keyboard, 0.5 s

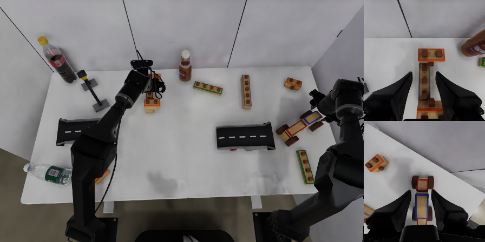R 509 741 387, 21 96 18, 51 5 -86, 47. L -140 782 534, 0 86 51, 100 -1 2, 52. Camera 852, 0 90 43, 100 0 0

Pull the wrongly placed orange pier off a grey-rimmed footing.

L> d3 f1 w2
